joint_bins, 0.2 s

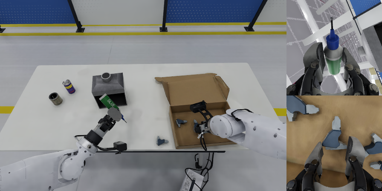R joints -12 -40 -16 -89 2 21 36, 473 -237 30, 34 16 -93, 33 -94 -4, 46. L joints 25 -33 21 -101 161 25 -49, 465 151 213, 81 -57 11, 40 41 -82, 34. Camera 145 25 774, 58 2 -81, 1 -100 -2

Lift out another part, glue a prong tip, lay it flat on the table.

133 141 133 113 130 116 126 3 128 128 128 128 128 128 128 0
